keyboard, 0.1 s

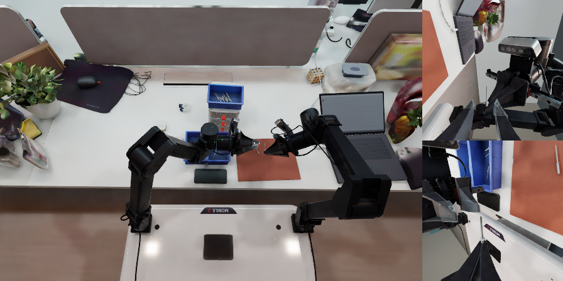R 213 763 380, -75 66 -1, 66 75 -3, 2. L 170 767 416, 100 2 -1, 2 -100 2, 21. Camera 937, 0 87 49, 100 0 0

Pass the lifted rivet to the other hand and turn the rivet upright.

R> x2
